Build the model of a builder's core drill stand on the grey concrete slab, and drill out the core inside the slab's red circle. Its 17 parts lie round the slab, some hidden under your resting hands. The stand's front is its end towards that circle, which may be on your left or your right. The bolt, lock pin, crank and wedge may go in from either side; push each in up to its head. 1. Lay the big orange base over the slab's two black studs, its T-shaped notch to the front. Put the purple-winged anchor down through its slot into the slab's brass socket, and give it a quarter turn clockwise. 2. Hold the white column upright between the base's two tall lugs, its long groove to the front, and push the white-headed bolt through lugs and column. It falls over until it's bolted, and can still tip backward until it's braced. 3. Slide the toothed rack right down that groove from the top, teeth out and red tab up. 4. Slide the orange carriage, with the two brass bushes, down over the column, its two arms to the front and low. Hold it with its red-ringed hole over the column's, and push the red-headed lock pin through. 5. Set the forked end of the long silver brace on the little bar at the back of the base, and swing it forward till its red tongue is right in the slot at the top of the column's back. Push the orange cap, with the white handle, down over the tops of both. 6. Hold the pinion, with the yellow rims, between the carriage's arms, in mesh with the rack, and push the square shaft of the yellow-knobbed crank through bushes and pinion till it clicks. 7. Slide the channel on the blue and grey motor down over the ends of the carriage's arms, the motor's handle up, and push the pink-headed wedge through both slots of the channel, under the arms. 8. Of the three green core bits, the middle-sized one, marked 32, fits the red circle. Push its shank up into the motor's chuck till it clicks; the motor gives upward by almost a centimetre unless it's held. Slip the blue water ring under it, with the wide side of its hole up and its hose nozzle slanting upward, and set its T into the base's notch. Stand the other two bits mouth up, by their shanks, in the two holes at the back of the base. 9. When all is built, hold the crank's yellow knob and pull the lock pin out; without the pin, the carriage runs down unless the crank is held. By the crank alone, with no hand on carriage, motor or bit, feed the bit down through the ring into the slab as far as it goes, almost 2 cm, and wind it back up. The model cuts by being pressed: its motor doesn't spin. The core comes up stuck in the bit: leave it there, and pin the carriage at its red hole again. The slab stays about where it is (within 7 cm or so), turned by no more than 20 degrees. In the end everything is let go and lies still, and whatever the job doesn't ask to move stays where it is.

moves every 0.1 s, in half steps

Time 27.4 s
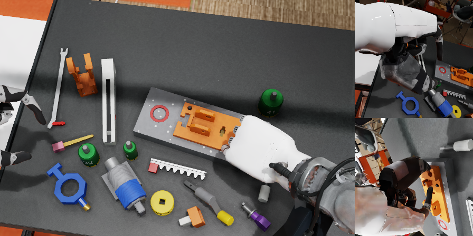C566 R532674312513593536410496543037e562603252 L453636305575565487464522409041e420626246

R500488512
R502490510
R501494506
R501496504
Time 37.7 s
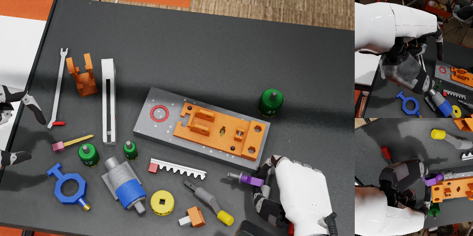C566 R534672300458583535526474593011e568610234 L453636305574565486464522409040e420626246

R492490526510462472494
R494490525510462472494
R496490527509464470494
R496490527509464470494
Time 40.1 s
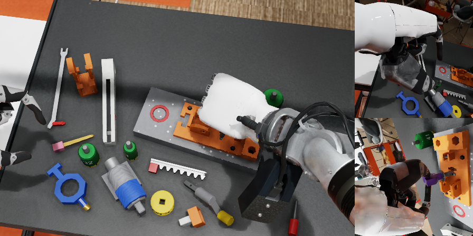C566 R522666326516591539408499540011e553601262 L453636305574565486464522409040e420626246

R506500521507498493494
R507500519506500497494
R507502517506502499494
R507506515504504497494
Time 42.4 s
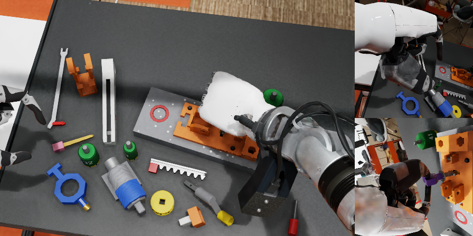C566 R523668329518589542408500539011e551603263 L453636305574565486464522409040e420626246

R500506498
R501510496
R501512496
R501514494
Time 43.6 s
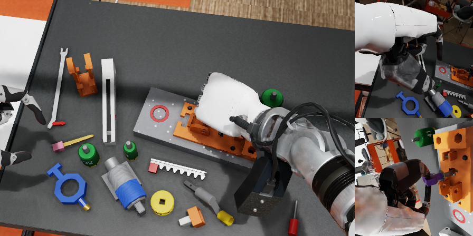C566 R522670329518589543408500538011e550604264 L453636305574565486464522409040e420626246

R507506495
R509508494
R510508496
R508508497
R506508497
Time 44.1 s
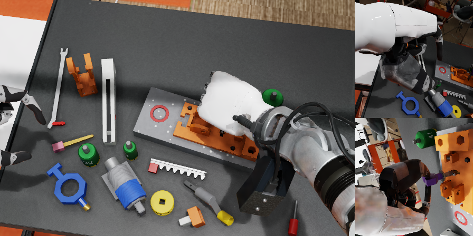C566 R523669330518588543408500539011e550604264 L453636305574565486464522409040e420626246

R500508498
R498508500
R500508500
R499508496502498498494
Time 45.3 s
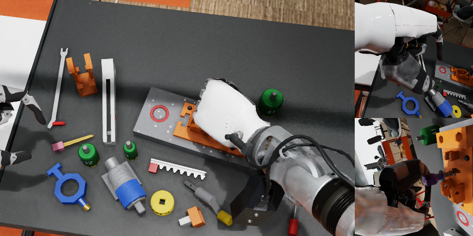C566 R522669330521580556408497539011e553606261 L453636305574565486464522409040e420626246

R499514484507498495494
R499514484507498495494
R499516482507500493494
R499516482509500494494
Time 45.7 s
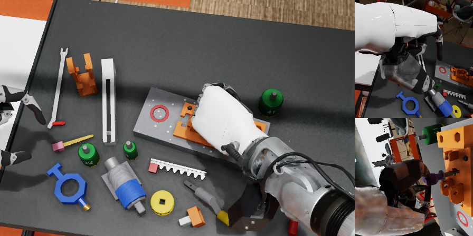C566 R521669329524575562408497539011e554608259 L453636305574565486464522409040e420626246

R499516482507500495494
R501516482507498495494
R501518482507498493494
R499516482503498495494
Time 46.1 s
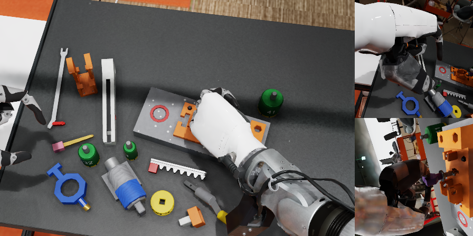C566 R521669328525570567408497538011e554610258 L453636305574565486464522409040e420626246

R502516486
R502518486
R502518486
R502518486
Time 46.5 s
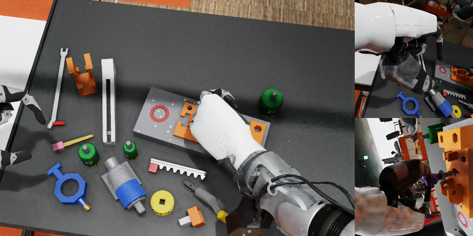C566 R521669328525569568408496538011e554610258 L453636305574565486464522409040e420626246

R500516486
R500516488
R500516488
R500514490
R500512490
R500512490
R500512490
R499512492
R499510492
R501510492
R499510492
R499510492
R499510492
R499510492
R499510492
R499510492
R499510492
R497504496498500500494
R498498498
R496492503500500502494
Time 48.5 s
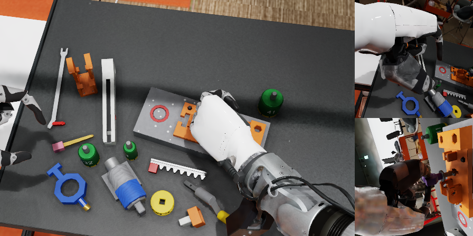C566 R521669327525569568408496538011e555610258 L453636305574565486464522409040e420626246

R495486505
R497486509491500506494
R502488510479500508494
R506490511470500513494
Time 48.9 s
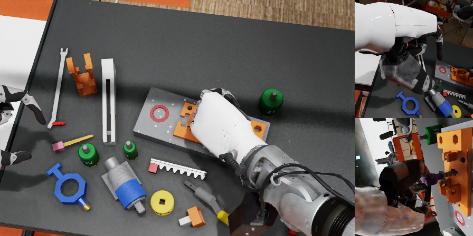C566 R521669327524575562407499537011e554608259 L453636305574565486464522409040e420626246

R510490513468502513494
R510490513468502513494
R510490513468502513494
R508488513479504510494
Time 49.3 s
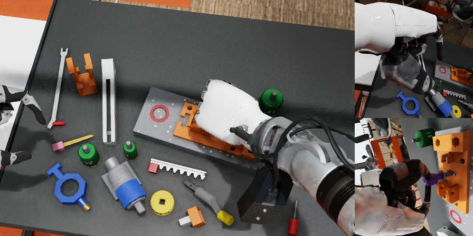C566 R522670328518587545407501536011e552604262 L453636305574565487464522409040e420626246

R506488511491504506494
R504486512
R502486512
R502484512
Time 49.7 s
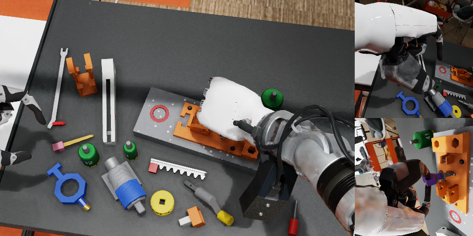C566 R523670328517589542407501536011e551603263 L453636305574565487464522409040e420626246

R502484514
R502486514504504501494
R504488513506504501494
R502488512506502501494
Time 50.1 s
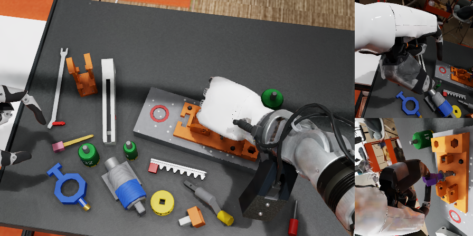C566 R523670327518589541407501537011e551603263 L453636305574565486464522409040e420626246

R502488512
R502490510
R502492510
R501492508
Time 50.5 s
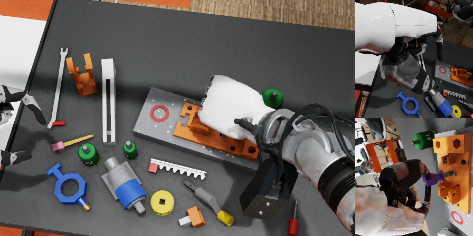C566 R524669328518589542408501538011e551603263 L453636305574565486464522409040e420626246

R499494504
R494496501
R492498501
R494498501
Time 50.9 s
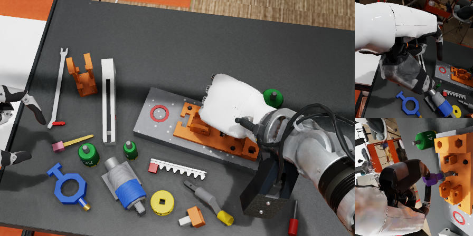C566 R524669328518589543407501538011e551603263 L453636305574565486464522409040e420626246

R496498501
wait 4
R500498500
R500498502498498502494
hold
R504502501
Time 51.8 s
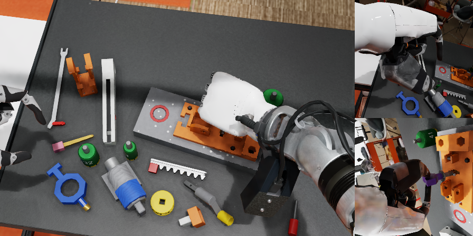C566 R523668329517589543407500537011e551603264 L453636305574565486464522409040e420626246

R502504498
R499506496
R500508498
R502510498
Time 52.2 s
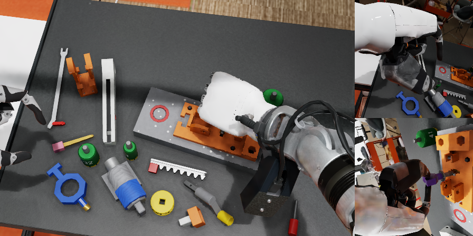C566 R523668329516589543407499537011e550603264 L453636305574565486464522409040e420626246

R503512495
R505512495
R501512496
R499510496
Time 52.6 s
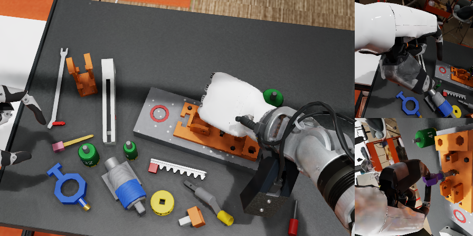C566 R523669329516589543407499537011e550603264 L453636305574565486464522409040e420626246

R499510496
R499508496
R497508496
R497510496
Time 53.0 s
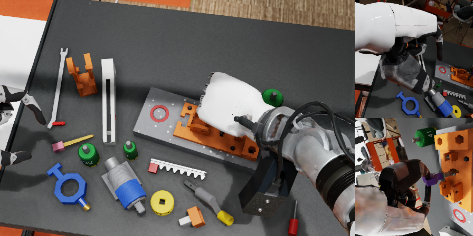C566 R522669329516589543407499537011e550603264 L453636305574565486464522409040e420626246

R497508496
R497508496
R502508498
R504508497
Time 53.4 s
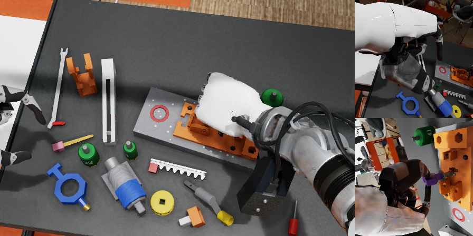C566 R522669329516589543407499537011e550604264 L453636305574565486464522409040e420626246

R505508495
R507508495
R507508493
R509508492
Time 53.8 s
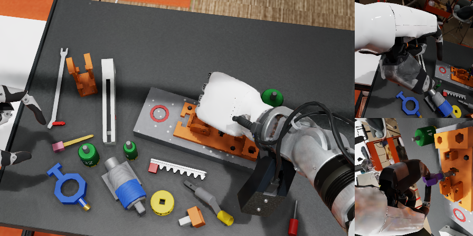C566 R522669329516589544407499537011e550604264 L453636305574565486464522409040e420626246

R509510494
R506510497
R504510499
R504510497
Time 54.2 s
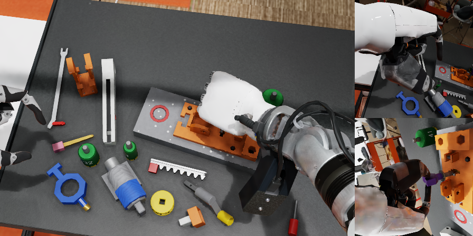C566 R523669330516589543407499537011e550604264 L453636305574565486464522409040e420626246

R502508498
R502508500
R502508500
R502506502
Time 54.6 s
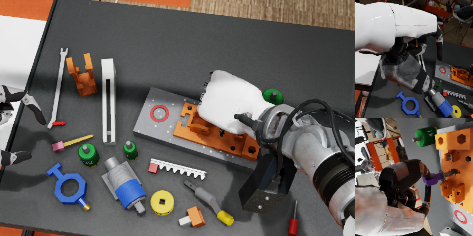C566 R523669330516589543407499537011e549604264 L453636305574565486464522409040e420626246

R502508498502500498494
R501508494
R499508492505500495494
R501508492505500495494
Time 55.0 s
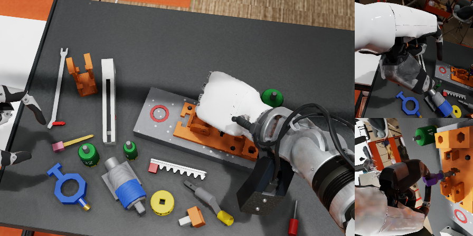C566 R522669330517587546407499537011e550604264 L453636305574565486464522409040e420626246

R503508493507500495494
R503510491506500497494
R503510491506500497494
R502510489505500495494
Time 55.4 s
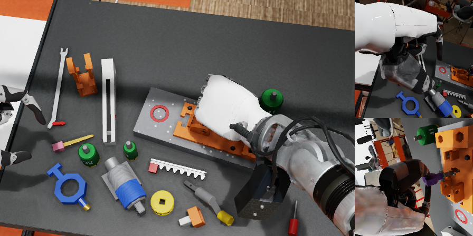C566 R522669330518585550407498537011e551605263 L453636305574565486464522409040e420626246

R502512489505500495494
R502512489505500495494
R502512489505500495494
R502512488505500495494
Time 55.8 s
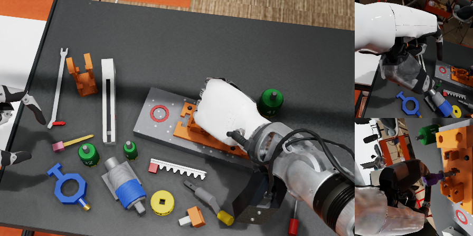C566 R522669329520582554407498537011e552605261 L453636305574565486464522409040e420626246

R502512488507500495494
R502514488507500495494
R502514489505498495494
R502514488505498495494
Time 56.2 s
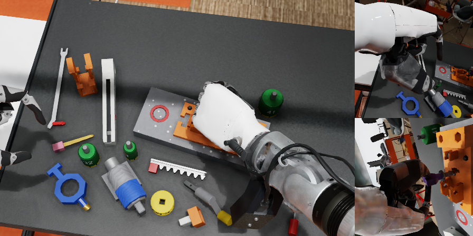C566 R521669329521578559407497537011e553607260 L453636305574565486464522409040e420626246

R502514488505498495494
R502514486505500495494
R502514486505500493494
R502516486505500495494
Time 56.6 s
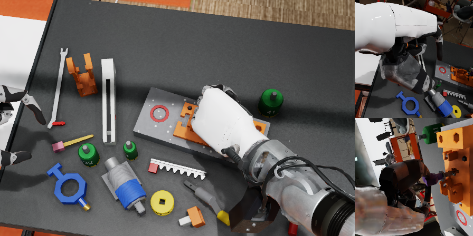C566 R521669328523575563407497537011e554608259 L453636305574565486464522409040e420626246

R502516486505498495494
R502516486505498495494
R502516486503498493494
R502516486503500493494
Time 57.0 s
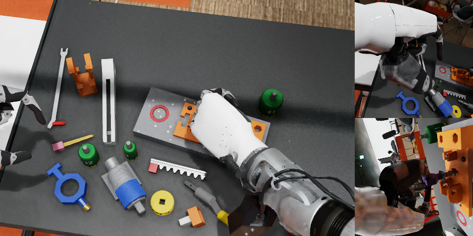C566 R521669328524571566407497537011e554609259 L453636305574565486464522409040e420626246

R502516486
R500516488
R500516488
R500516488
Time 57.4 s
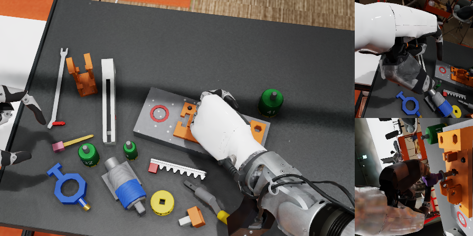C566 R521669327525569567407497538011e554609258 L453636305574565486464522409040e420626246

R500516488
R500516490
R500514490
R501514492
R498512490
R501512492
R498512490
R501512492
R501512492
R501512492
R501512492
R501510492
R501510492
R501512492
R501512492
R501510492
R501510492
R501510492
R499504496498498500494
R498498498
R496492503500500502494
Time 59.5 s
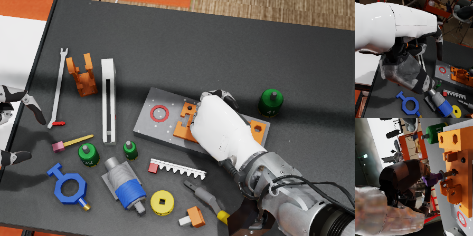C566 R521669327525569568407497537011e555609258 L453636305574565486464522409040e420626246

R497486505
R501486506491500506494
R503488508479500510494
R508490511470502513494
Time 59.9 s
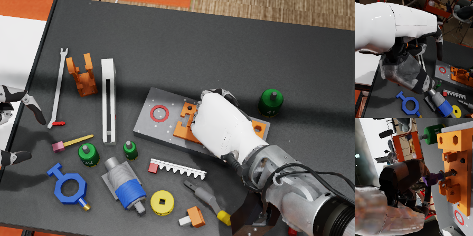C566 R521669327523575562407499536011e554607259 L453636305574565486464522409040e420626246

R510490513468502513494
R510490513466502514494
R509486515468502515494
R508486513480504511494
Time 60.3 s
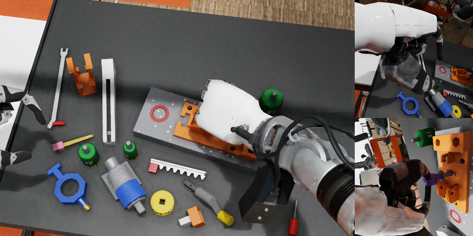C566 R522670328518588545406501535011e552603263 L453636305574565487464522409040e420626246

R508486511493504507494
R504484512
R504484513
R504484513
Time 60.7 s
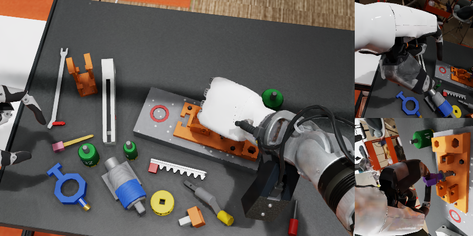C566 R523670327516589542406500535011e551603263 L453636305574565487464522409040e420626246

R504484513
R504486513504504501494
R504486512504504501494
R504488512
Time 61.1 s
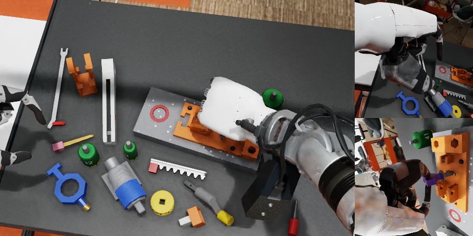C566 R523670327516590542407500536011e551603263 L453636305574565487464522409040e420626246

R502488512
R502490510
R501492508
R495494505
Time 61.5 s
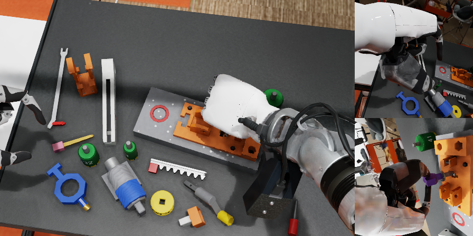C566 R525669328518589542407501538011e551602263 L453636305574565487464522409040e420626246

R490494504
R490496502
R494498501
R496500501
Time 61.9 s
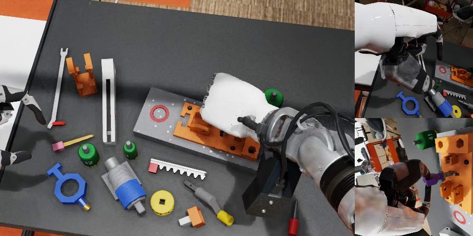C566 R524669329517589543407499537011e551602263 L453636305574565487464522409040e420626246

R496500499
hold
hold
hold
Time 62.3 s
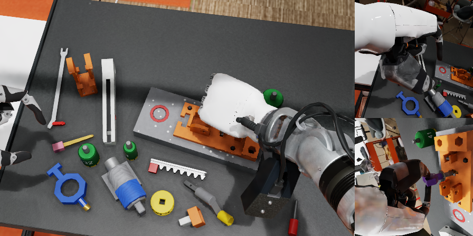C566 R523669328516589543407499537011e551602264 L453636305574565487464522409040e420626246

hold
R502498502
R502496502
hold
R502502500
R502504498
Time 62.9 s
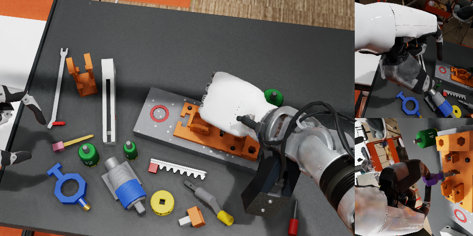C566 R523668329516589543407499537011e551602264 L453636305574565487464522409040e420626246

R502504498
R499506496
R499508496
R501510496
R501512496
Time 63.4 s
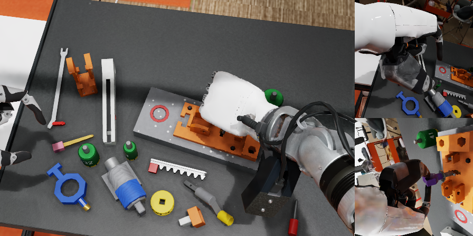C566 R523668329516589543407499537011e551602264 L453636305574565487464522409040e420626246

R499512494
R501514494
R499512494
R497510494
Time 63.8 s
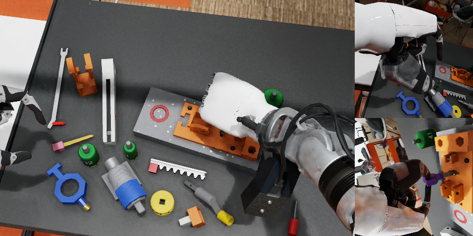C566 R523669329516589543407498537011e551603264 L453636305574565487464522409040e420626246

R497510496
R497510496
R497508496
R497508496
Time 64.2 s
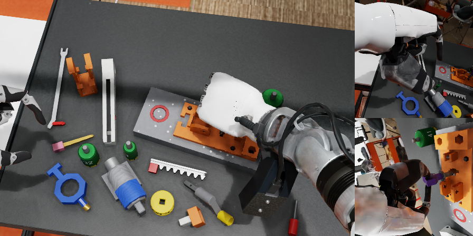C566 R523669329516589543407498537011e550603264 L453636305574565487464522409040e420626246

R497508496
R495508497
R501508496
R503506495
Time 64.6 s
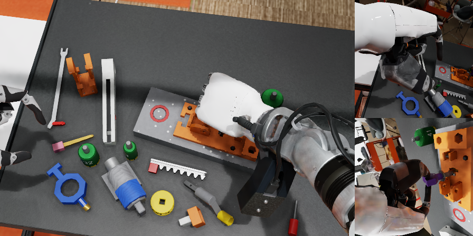C566 R522669329516589543407499537011e550603264 L453636305574565487464522409040e420626246

R505508495
R505508495
R507508495
R507508493
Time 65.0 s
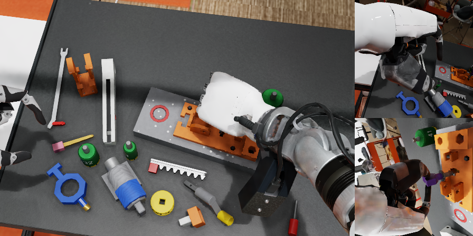C566 R523669329516588544407498537011e550603264 L453636305574565486464522409040e420626246

R505510495
R505510495
R504510497
R501510496
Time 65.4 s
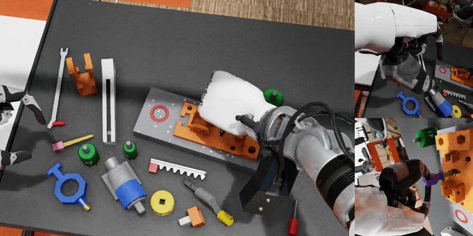C566 R523669330516588544407498538011e550603264 L453636305574565486464522409040e420626246

R502510498
R502510498
R500510498
R500508498
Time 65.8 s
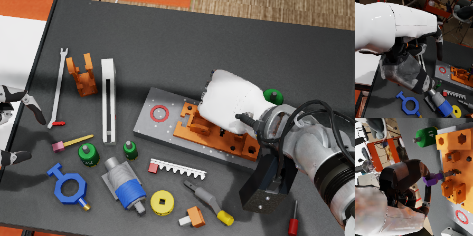C566 R523669331516589544407498538011e549604264 L453636305574565486464522409040e420626246

R499508496500496498494
R501508494504496497494
R501508492505498495494
R500510490507498495494
